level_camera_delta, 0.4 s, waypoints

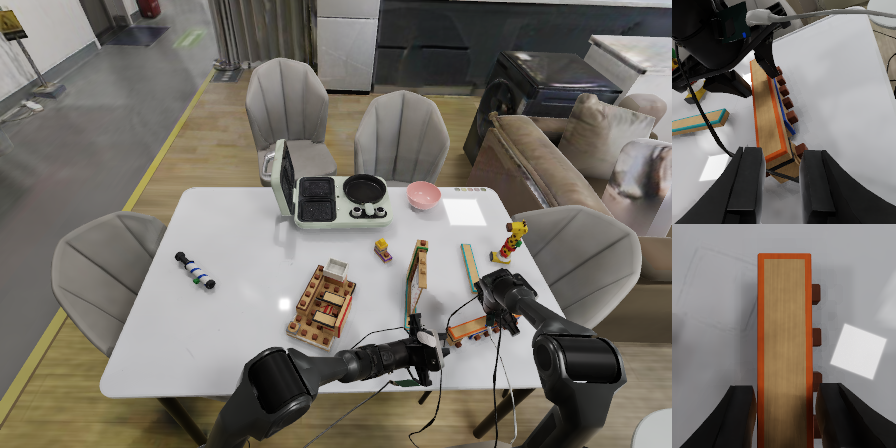R 454 811 433, 36 92 13, 34 0 -94, 31. L 272 760 333, 88 34 33, 13 50 -85, 17. Camera 875, 2 73 69, 100 -2 0

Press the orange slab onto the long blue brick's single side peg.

R500505499498500500487 L500500500500500500501
